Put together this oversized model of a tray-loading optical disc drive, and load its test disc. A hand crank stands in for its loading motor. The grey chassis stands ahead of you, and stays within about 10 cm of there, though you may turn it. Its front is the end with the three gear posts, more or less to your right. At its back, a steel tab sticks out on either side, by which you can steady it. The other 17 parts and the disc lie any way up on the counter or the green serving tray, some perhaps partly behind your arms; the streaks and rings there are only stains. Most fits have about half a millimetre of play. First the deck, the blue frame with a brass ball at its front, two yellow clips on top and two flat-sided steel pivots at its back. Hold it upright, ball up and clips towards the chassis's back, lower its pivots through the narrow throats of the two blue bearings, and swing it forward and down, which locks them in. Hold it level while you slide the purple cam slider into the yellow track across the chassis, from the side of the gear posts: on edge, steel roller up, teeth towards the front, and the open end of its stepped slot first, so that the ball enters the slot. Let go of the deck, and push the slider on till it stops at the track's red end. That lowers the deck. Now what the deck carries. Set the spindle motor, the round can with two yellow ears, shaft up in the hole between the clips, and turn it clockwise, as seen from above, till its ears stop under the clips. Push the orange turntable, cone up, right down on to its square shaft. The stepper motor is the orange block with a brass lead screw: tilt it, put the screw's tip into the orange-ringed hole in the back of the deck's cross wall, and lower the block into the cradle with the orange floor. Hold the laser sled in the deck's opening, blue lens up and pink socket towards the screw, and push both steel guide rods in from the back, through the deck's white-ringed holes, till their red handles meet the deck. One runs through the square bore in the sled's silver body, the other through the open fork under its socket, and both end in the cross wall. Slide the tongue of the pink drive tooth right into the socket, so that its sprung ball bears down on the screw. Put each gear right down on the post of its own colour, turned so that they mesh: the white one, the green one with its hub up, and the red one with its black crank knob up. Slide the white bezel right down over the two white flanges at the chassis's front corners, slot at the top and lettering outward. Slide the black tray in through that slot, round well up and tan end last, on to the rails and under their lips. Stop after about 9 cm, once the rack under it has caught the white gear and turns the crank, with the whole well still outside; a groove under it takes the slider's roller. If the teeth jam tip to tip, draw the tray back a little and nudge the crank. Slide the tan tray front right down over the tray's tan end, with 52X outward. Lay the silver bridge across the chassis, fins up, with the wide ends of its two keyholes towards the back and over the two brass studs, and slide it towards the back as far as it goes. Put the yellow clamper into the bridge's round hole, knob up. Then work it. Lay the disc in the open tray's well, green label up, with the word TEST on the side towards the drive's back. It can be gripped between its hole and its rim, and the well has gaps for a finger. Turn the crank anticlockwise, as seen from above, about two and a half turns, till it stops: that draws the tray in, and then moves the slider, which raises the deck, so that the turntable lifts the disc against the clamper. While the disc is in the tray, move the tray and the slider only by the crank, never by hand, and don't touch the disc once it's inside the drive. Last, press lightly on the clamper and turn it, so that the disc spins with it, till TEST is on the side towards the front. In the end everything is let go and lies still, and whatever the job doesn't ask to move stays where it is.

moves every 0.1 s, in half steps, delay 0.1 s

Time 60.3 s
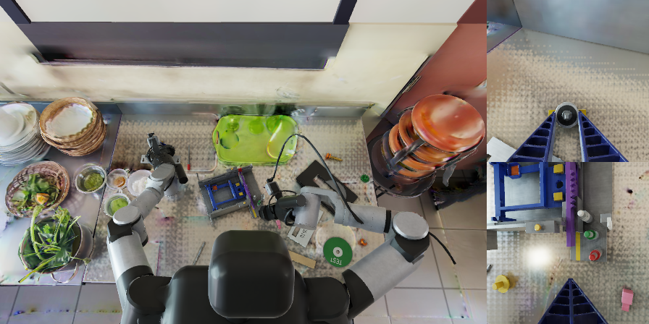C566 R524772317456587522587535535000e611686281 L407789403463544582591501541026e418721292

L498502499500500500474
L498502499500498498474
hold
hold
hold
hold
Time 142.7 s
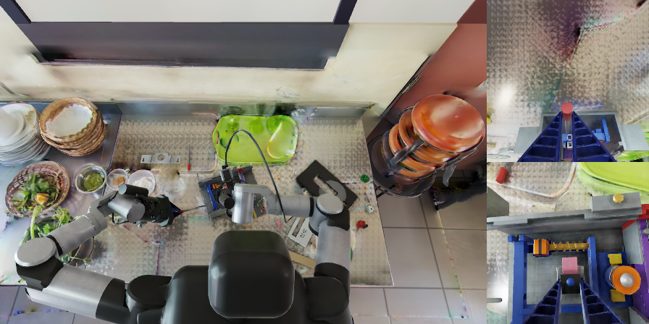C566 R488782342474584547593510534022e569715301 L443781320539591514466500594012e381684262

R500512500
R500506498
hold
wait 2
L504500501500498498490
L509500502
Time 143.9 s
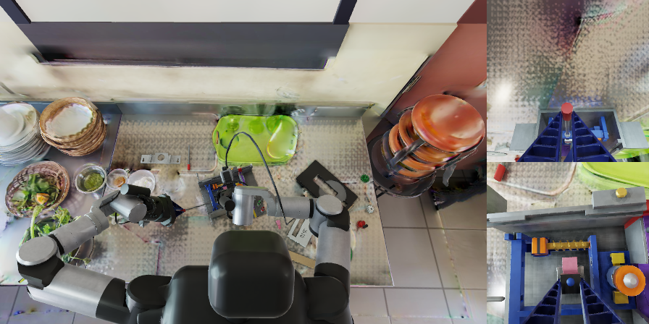C566 R488783342474584548593510534022e569716300 L445781321541590515464500593012e381685263

L509502502
L508502500
L508500500
L508500500
L510502500
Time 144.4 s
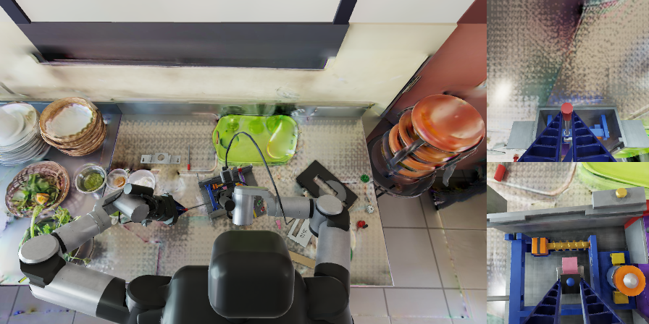C566 R488783342474584548593510534022e569716300 L447781322541590516463500593012e382686264

L513502501
L513502503
L511502502
L511502502
L513502503
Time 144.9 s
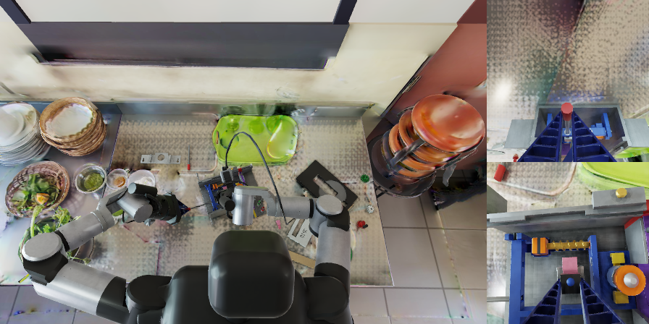C566 R488783342474584548593510534022e569716300 L450782323541590516463500593012e383687266

L513502503
L511502503
L511502503
L511502503
L513502503
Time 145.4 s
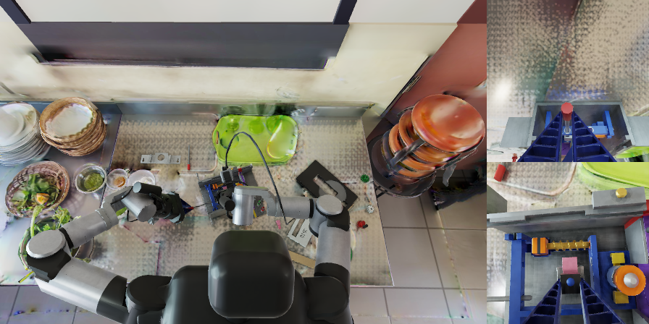C566 R488783342474584548593510534022e569716300 L453782324541590515464501593012e384689268

L513502503
L511502502
L511502502
L511502503
L511502503
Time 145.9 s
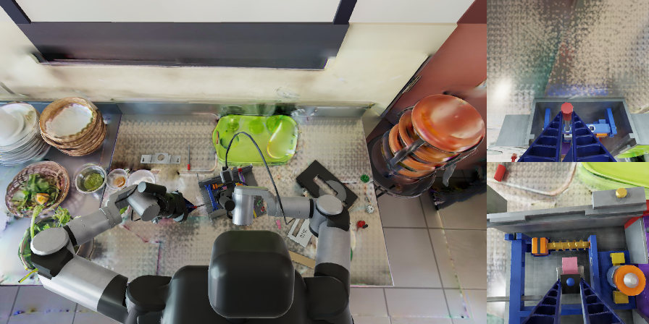C566 R488783342474584548593510534022e569716300 L456782325541590515464500593012e384690269

L511502503
L513502503
L511502502
L509502502
L509502502
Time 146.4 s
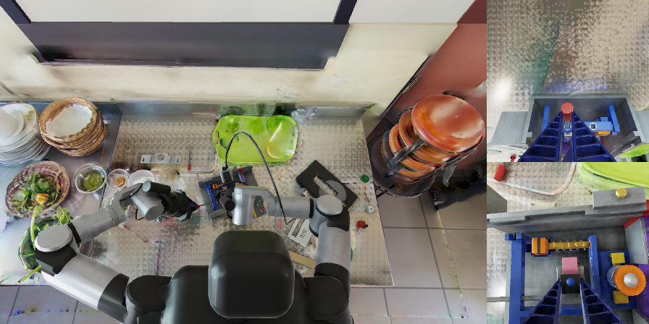C566 R488783342474584548593510534022e569716300 L459783326541590515464500593012e386692272

L511502502
L511502503
L513502503
R500500500 L500500500
R500500500 L500500500
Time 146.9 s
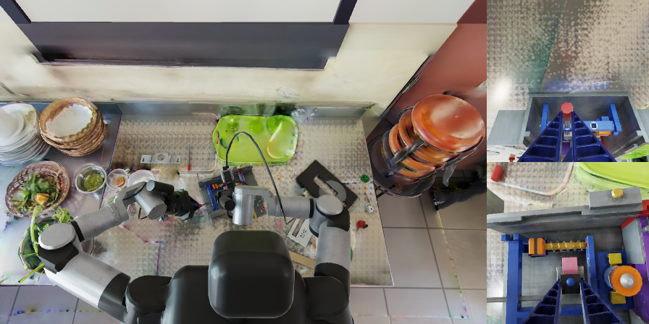C566 R489783342474584548594509534022e569716300 L461783326540590515464500593012e387693273

hold
hold
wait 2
R499502496 L506500501
R497502495 L510500500502498500490
R497502495 L513500503
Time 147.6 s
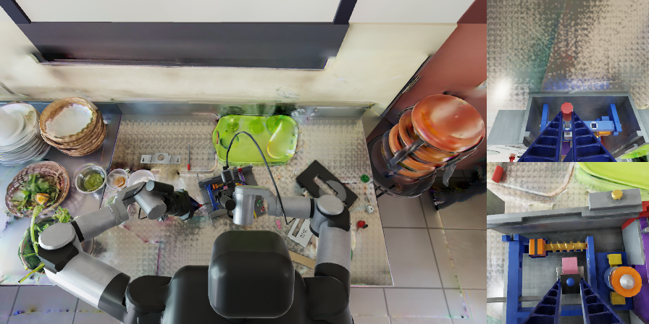C566 R489783343474584548594509534022e570716300 L461783326540590516463500593012e387693273

R500500500 L500500500
R500500500500500500500 L500500500
hold
hold
hold
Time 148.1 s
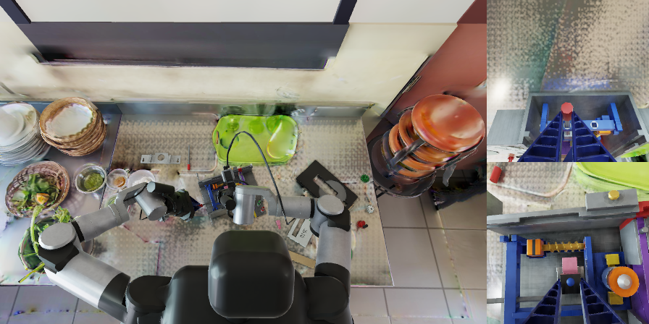C566 R490783343474584548594509534022e570716300 L461783326540590516463500593012e386693273

hold
R495500495 L495500497
R490502492498498500500 L488498495
R490502492 L484498494
R497502497 L486498495
L489498497
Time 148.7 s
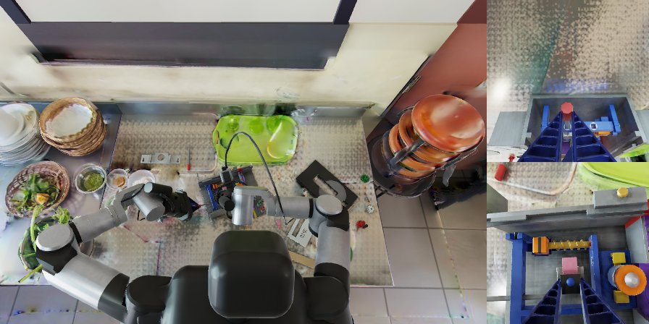C566 R488783342474584548593510535022e569716300 L459783326541590516463500593012e386692271

L488498495
L486498495
L488500495
L493500498
hold
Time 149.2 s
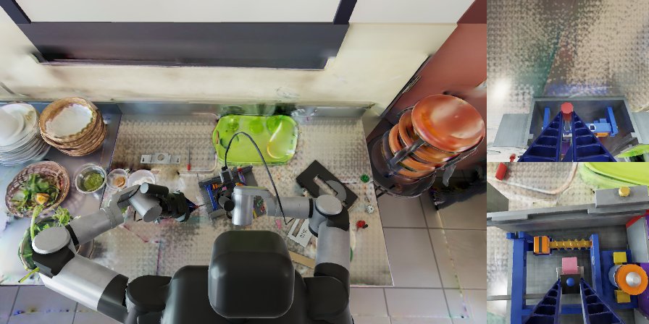C566 R488783342474584547593510535022e569716300 L457783325541590516463500593012e385691270

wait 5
R500498502498500499500 L502500500499502502490
R502496501493500498500 L507500502
R501494504 L511500503500502502490
R497496503 L509500504500504502490
L511500502
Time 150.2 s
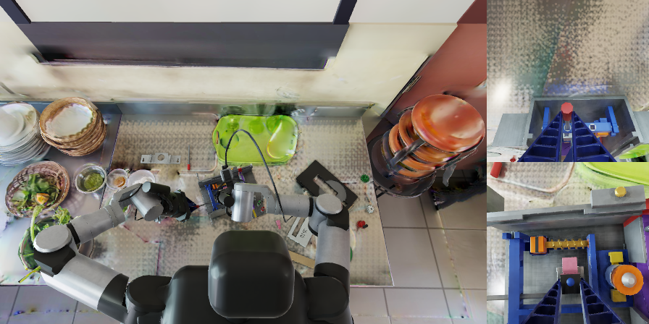C566 R489783342475586545593510534022e568715301 L458783325540591516464500593012e385691271

L509500502499502502490
L509500504499504502490
L511502503
L511502502499502502490
L511500502499504504490
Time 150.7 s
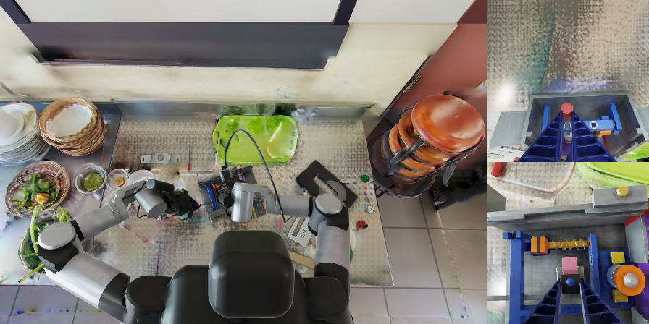C566 R488783342475586545593510534022e568715301 L460782326538591514467500594012e387692274

L511500502
L513502503
L515504503
L515502503
L508502500
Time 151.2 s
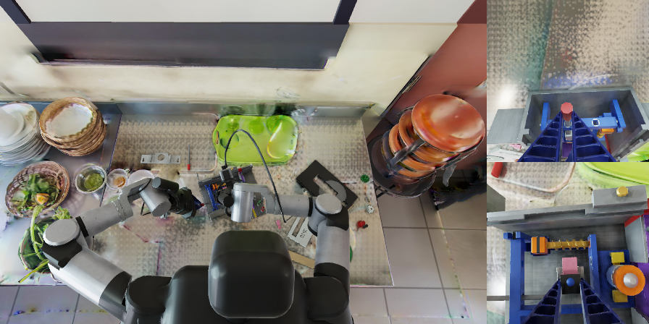C566 R488783342475586545593510534022e568715301 L463783327537592513468499595012e389694276

L509502502
L513502503
L509502502
L511502502
L515502503
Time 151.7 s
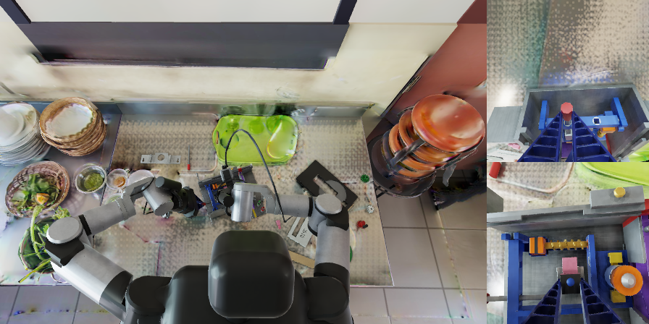C566 R489783342475586545594509534022e568715301 L465783328537592513468499595012e390695278

L513502501
R500500500 L500500500
L500500500
hold
R504502501
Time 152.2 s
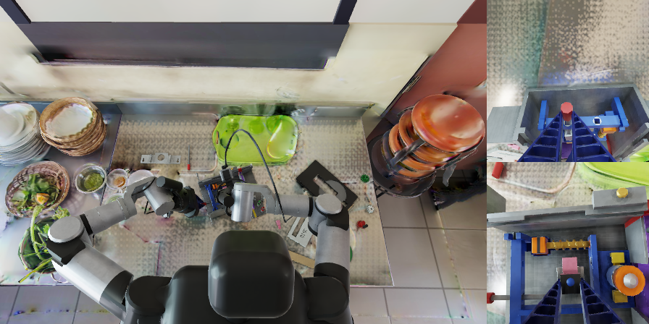C566 R488783342474586545593510534022e568715301 L465783328537592513468499595012e390695278

R504502501
hold
R504500501 L506500499
R504500499 L508500500
L511500502
L513500501
L513500503
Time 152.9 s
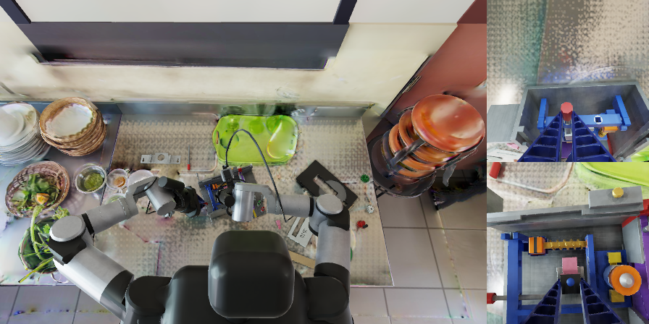C566 R489783342475586545594509534022e569715301 L467783329537592513468499595012e391696279

L513500503
R495500497 L515500504
R495500497 L517500504
R500500500 L500500500
L500500500
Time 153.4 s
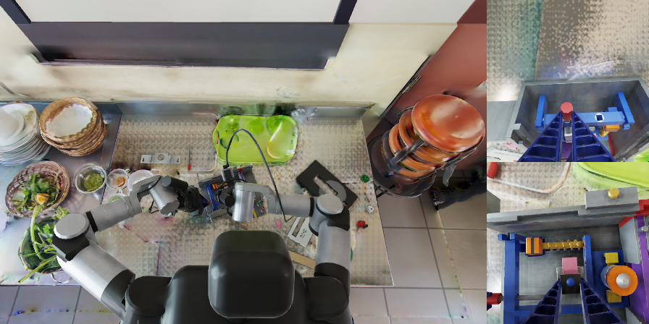C566 R490783342475586545594509534022e569715301 L469784329537592513468499595012e392697281

hold
hold
hold
hold
R500500498 L502498501
R495500495 L506498501
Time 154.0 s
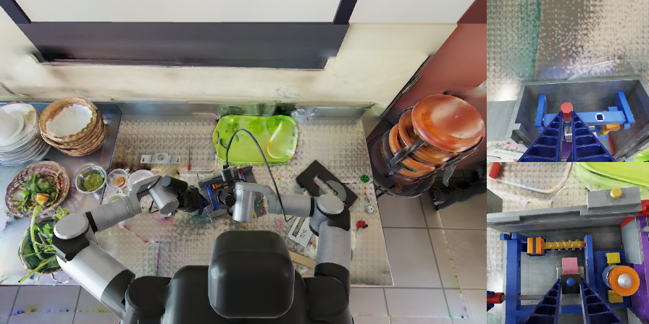C566 R490783342475586545593510534022e569715301 L469784329537592513468499595012e392697281

R495500495 L509498502
R495500497 L511500503
L512500505
L514500505
L509498504
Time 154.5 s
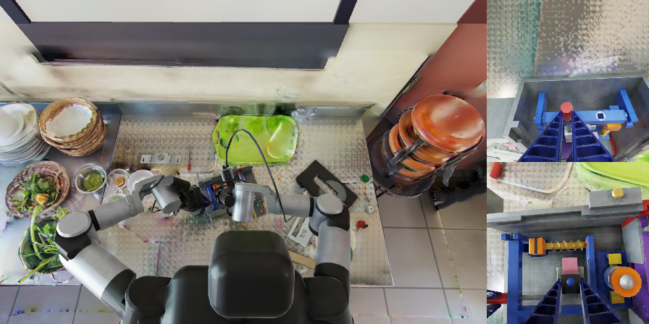C566 R489783342475586545594510534022e569715301 L471784330537592513468500595012e393697282

R500500500 L500500500500500500490
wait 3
L500500500500500500521
L500500500500500500521
L500500500500500500515
hold
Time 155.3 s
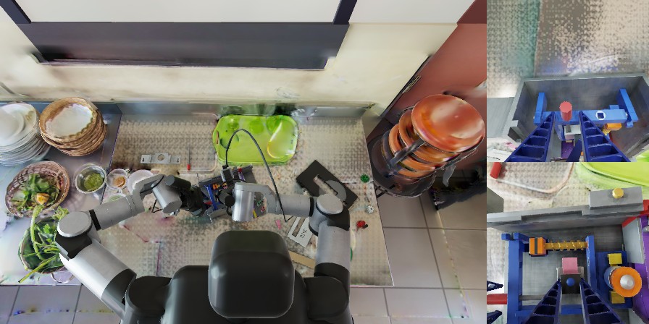C566 R489783342475586545593510534022e569715301 L471784330536592513468500595030e393697282

hold
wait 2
L494484499
L489466497
L481452498502498500500
L479446499500494500500
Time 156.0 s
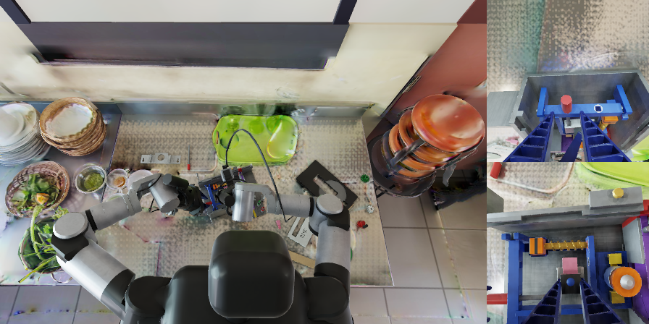C566 R489783342475586545593510534022e569715301 L469780329537592513467500594031e392694281

L471440525498468500500
L467434551498446500500
L456460574500438498500
L448488591499436496500
L441500595499434494500
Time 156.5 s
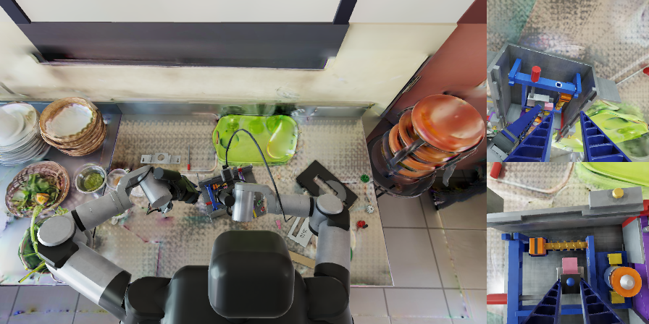C566 R489783342475586545593510534022e569715301 L459767344529592526428504569031e390688279

L441498597502432491500
L446506591503434489500
L449512586503436489500e514534515
L461548561505436486500e515556511
L472580538506436484500
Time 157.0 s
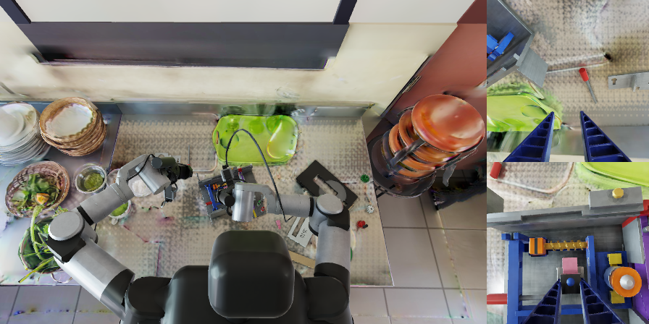C566 R489783342475586545593510534022e569715301 L446769365518589542403511519031e393694282

L485582514503452485500
L490562509502466489500
L493532506501482496500e512572483
L496512499499494496500
L495498503
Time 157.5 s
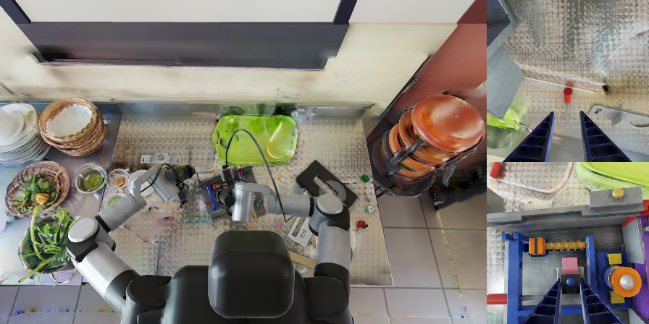C566 R489783342475586545593510534022e569715301 L444784369511586550403520488031e397710281

L496502499
L496502499
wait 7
L501504504500502502505
L501510506499504502505
L504512507498506500500
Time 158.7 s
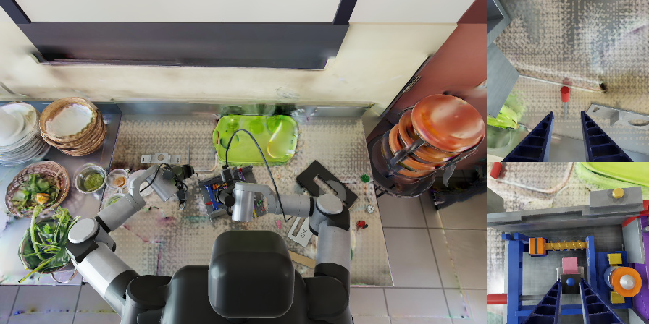C566 R489783342475586545593510534022e569715301 L443785370511586549403519488034e397711280

L504508507e511532493
L504508507500502500500e514542490
L503514505
L499514506500502500500
L501510504
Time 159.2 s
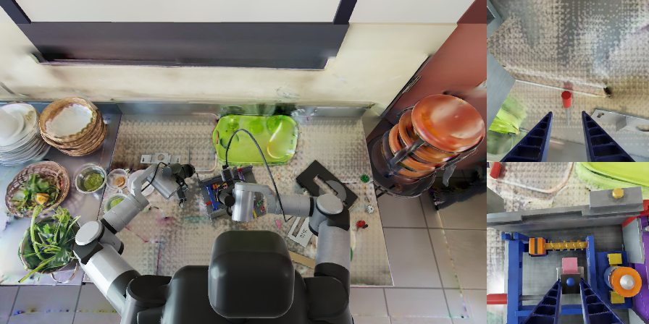C566 R489783342475586545593510534022e569715301 L444787372513586549402519491035e399717280

L501512504e514526497
L505514505e517532496
L503514505
L499508504
L501508506
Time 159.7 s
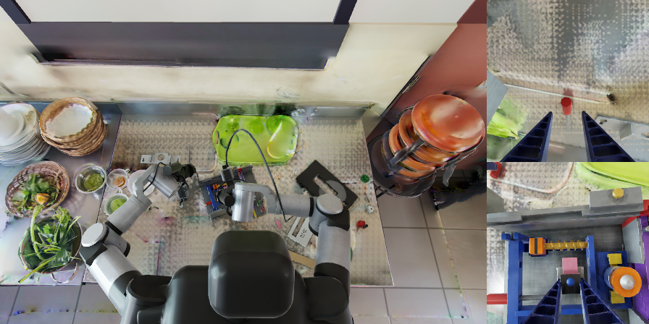C566 R489783342475586545593510534022e569715301 L444790373513586548402519492035e402721280

L504512507e516520500
L504512507e518522500
L501512504
L500506502
hold
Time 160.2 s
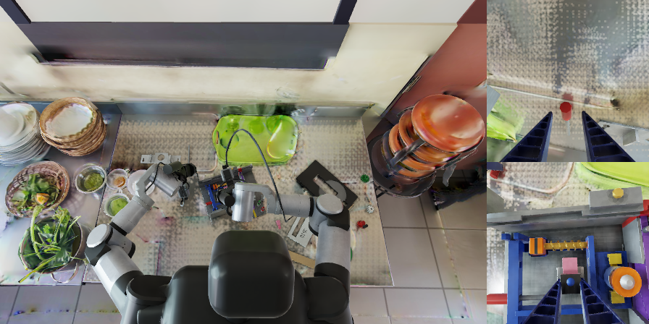C566 R489783342475586545593510534022e569715301 L444792375513586549402520492035e404724280

hold
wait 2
L501502498498500500465
L500502498498500500465
L500500500500500500479
L500498500500500500489
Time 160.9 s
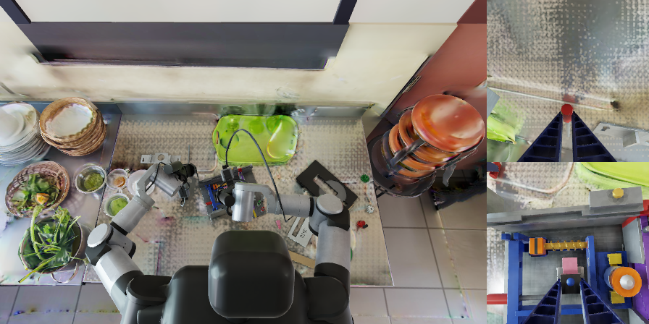C566 R489783342475586545593510534022e569715301 L444793374513587548402519492012e404723280

L500498500500500500489
L500498500500500500489
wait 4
L500458498500506502490
L501418496499512504490
L502390489500540510490
L502386475497564515490
L491420445499568515490
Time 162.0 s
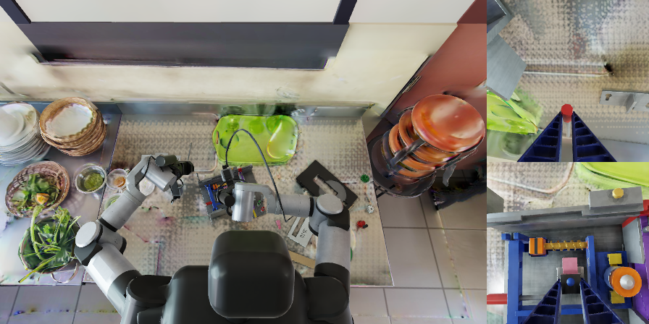C566 R489783342475586545593510534022e569715301 L445777370518589542402514513012e399715280

L491456420501570512490e450464456
L486490392499570513490e450476440
L487496386502568510490
L486506384504570507490
L489510385503570505490
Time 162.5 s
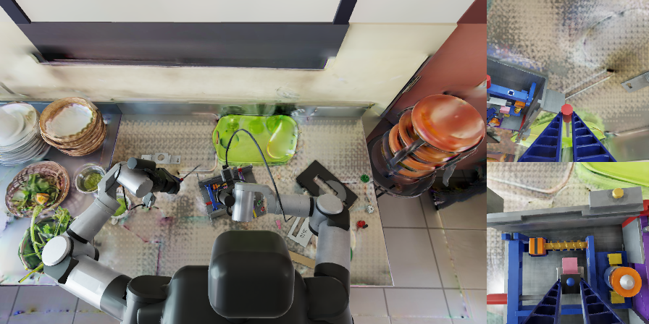C566 R489783342475586545593510534022e569715301 L442769342532592524436503577012e386704268

L490540418505558503490
L494568448504548501490
L496562474500524500490
L499540494
L500516502
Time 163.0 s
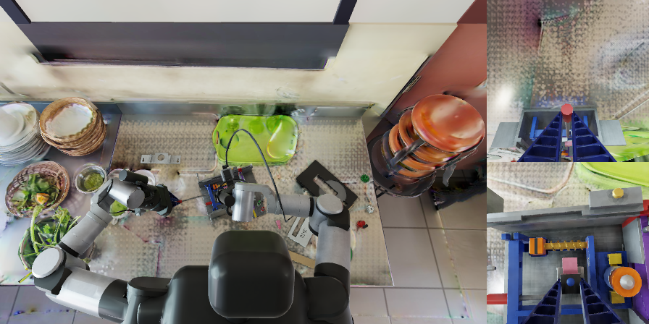C566 R489783342475586545593510534022e569715301 L441780329537592514466500594012e383704261

L500506500
hold
hold
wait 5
R500498500507500502500 L503500503
R501498498511502503500 L507502504500500498490
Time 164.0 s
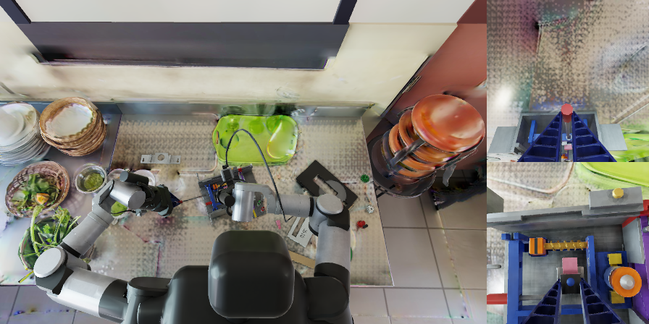C566 R489783342474585546594510534022e569715301 L441781330538592514466500594012e383706261

R501500496507500502500 L510500506
L509502504
L509500504
L507500502
L507500502
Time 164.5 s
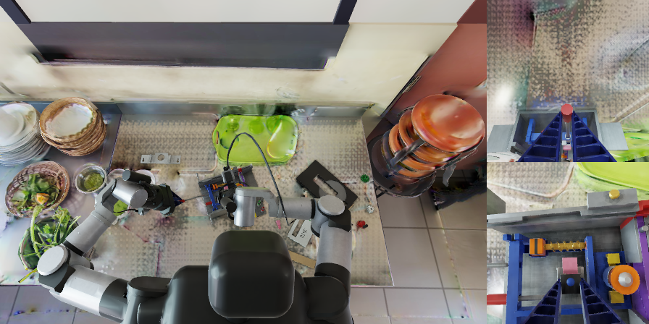C566 R489783342473583549594510534022e570716300 L443781331538591514466500594012e384707262

L509502502
L511500503
L513500503
L509500504
L509500504
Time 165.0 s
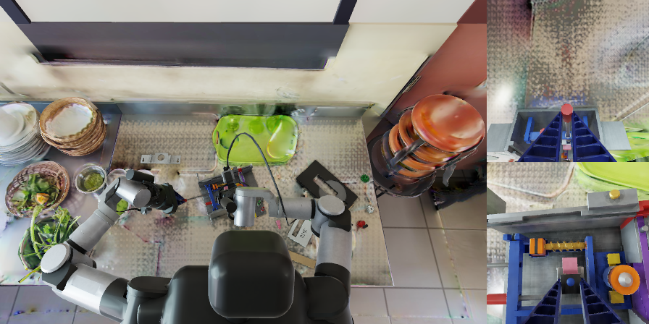C566 R489783342473583549593510534022e570716300 L445782332538591514466500594012e385708264

L511500503
L511500503
L514500505
L514500505
L512500505
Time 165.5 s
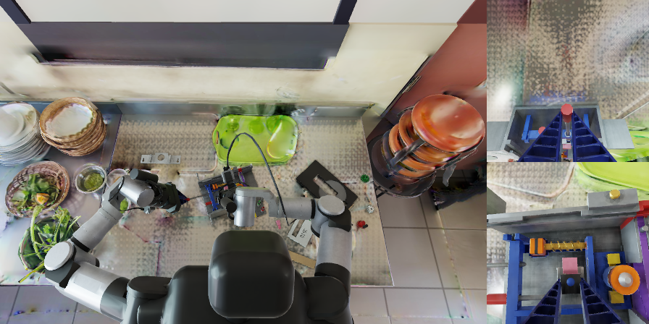C566 R489783342473583549593510534022e570716300 L448782333538591514466500594012e387710265

L511500503
L512500505
L512500505
L512500505
L514500505
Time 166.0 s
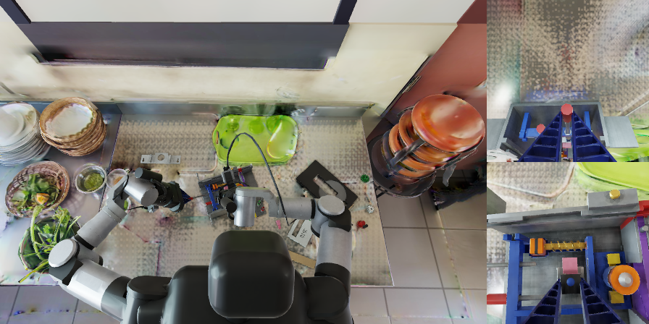C566 R489783342473583549593510534022e570716300 L451783334538591514466500594012e388711267

L512500505
L511500503
L511502503
L512500505
L512500505
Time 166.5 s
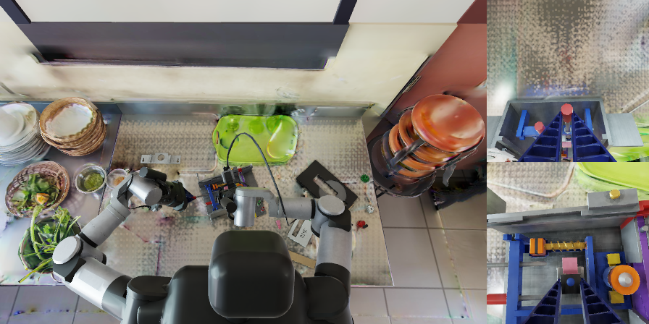C566 R489783342473583549593510534022e570716300 L455783335538591514466500594012e390712269

L511500503
L511500503
L511500503
L512500505
L512502505
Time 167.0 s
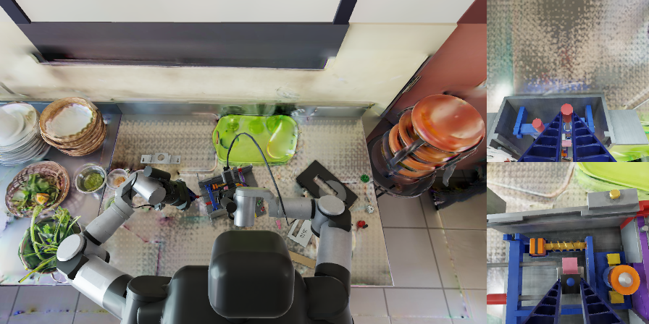C566 R489783342473583549593510534022e570716300 L458783336538591514466500594012e391714271

L509500504
L509500504
L511500503
L509500504
L509500504
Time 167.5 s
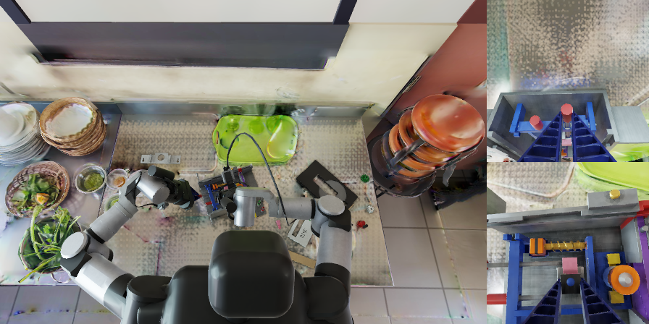C566 R489783342473583549593510534022e570716300 L460783337538591514466500594012e393715273

L511502503
L509500504
L509500504
L511500503
L509500504
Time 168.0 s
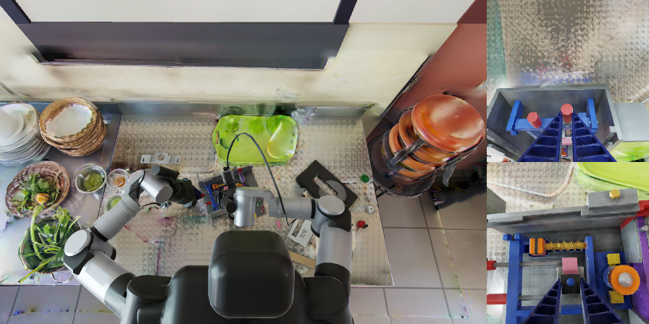C566 R489783342473583549593510534022e570716300 L463784338538591514466500594012e394716274

L509500504
L511502503
L509500504
L509500504
L511500503
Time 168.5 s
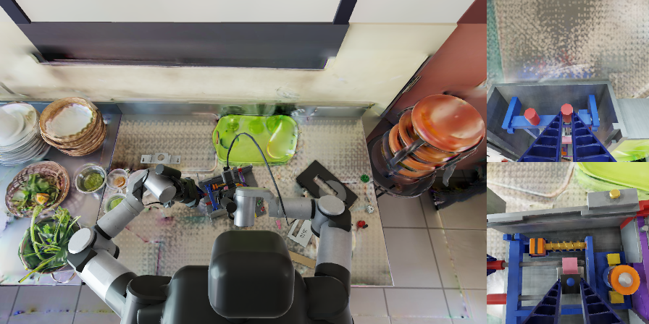C566 R489783342473583549593510534022e570716300 L465784339539591514466500594012e396717276

L509500504
L509500504
L511502503
L511500503
L500500500
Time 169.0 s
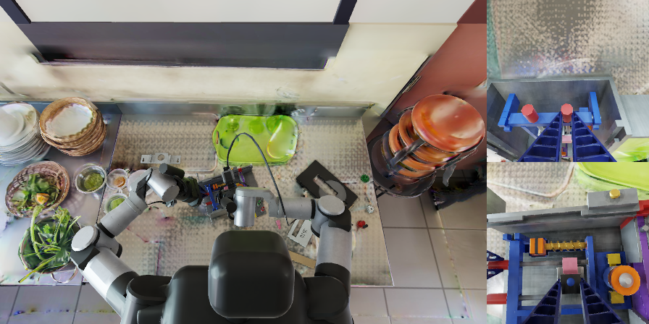C566 R489783342473583549593510534022e570716300 L467784339538592514466500594012e397717277

hold
hold
hold
hold
R500500500500500500514 L502500500500500500514
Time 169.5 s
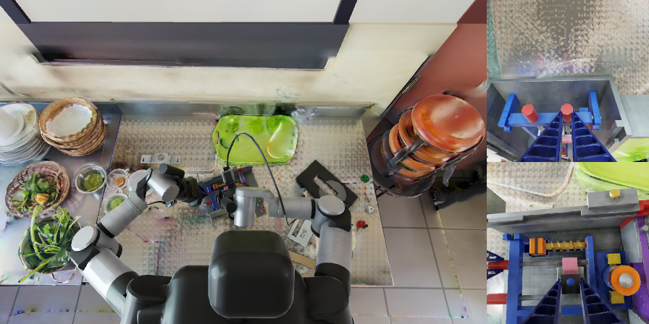C566 R489783342473583549593510534022e570716300 L467784339538591514466500594012e397717277

R500500500500500500510 L502500500500500500507
R500500500500500500505
hold
hold
hold
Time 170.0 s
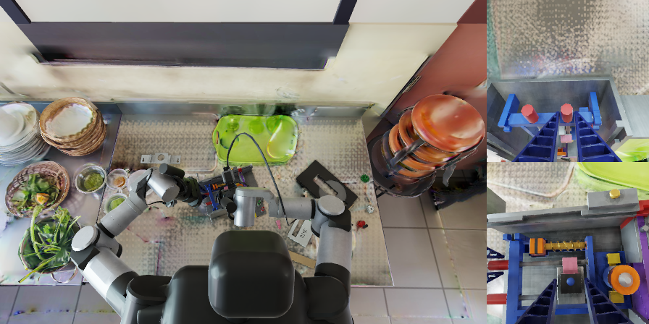C566 R489783342473583549593510534032e571716300 L467784339538591514466500594019e397717277

hold
R506484490 L494486499
R510468481 L489474497
R513456476 L485464497
R516452471 L485460496
R541450463500502498500 L485468497
R564450458497502497500 L489476498
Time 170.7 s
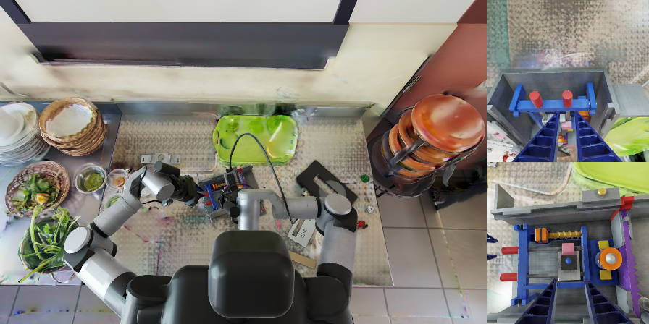C566 R495772335475583549594509534032e578712299 L464777338538591514466500594019e395713276

R585456451497504495500 L495488497
R598462445497506495500 L498496499
R603480442497504495500e587482458
R605494442497504495500
R599526443494504493500
